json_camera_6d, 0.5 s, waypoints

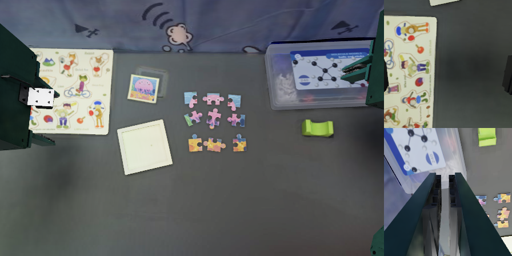R 280 -95 556, -16 8 98, -22 97 -12, 6. L -249 -18 547, 13 29 95, 4 95 -30, 80. Camera 714, 0 -28 -96
{"right": {"position": [0.280, -0.095, 0.556], "rotation": [0.962, 0.236, 0.140, -0.220, 0.968, -0.119], "gripper": 0.006}, "left": {"position": [-0.249, -0.018, 0.547], "rotation": [0.991, -0.077, -0.109, 0.042, 0.954, -0.296], "gripper": 0.080}}

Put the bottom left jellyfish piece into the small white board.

{"right": {"position": [0.199, -0.066, 0.622], "rotation": [0.883, 0.416, 0.219, -0.380, 0.906, -0.188], "gripper": 0.002}, "left": {"position": [-0.123, 0.002, 0.616], "rotation": [0.978, -0.106, -0.177, 0.051, 0.955, -0.291], "gripper": 0.079}}
